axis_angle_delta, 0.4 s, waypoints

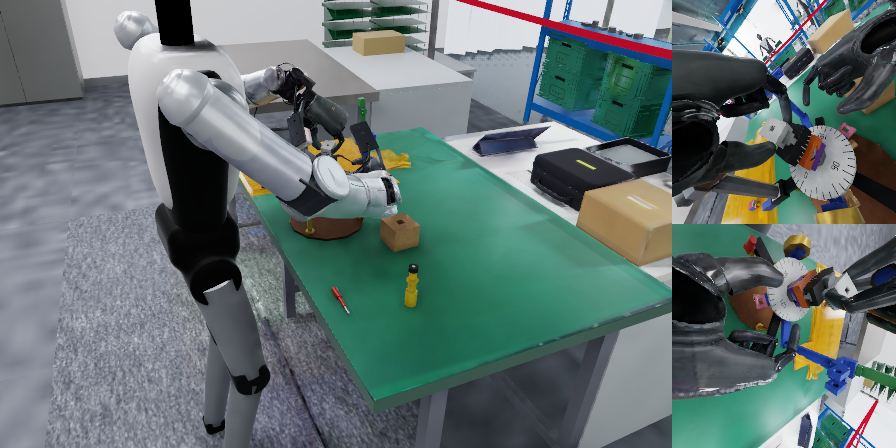R 431 -37 183, -44 84 -31, 89 46 1, 53, tips 81 125 75, 41 143 147, 26 99 68, 2 107 72, -20 113 68. L 398 29 215, 9 11 -99, -62 79 3, 29, tips 50 -125 89, 6 -131 147, -8 -97 68, -29 -99 69, -49 -97 67. Camera -161 -1176 768, 38 77 -51, 90 -44 0

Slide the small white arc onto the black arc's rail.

right position: 0.0 0.0 0.0; gripper: 5.8; thumb: 0.0 0.0 0.0; index: 0.0 -0.1 0.0; middle: 0.0 0.0 0.0; ring: 0.0 0.0 0.0
left position: -0.2 -0.2 0.0; rotation: -0.10 0.01 1.00 5.4; gripper: 0.0; thumb: 0.0 0.0 0.0; index: 0.0 0.0 0.0; little: 0.0 0.0 0.0
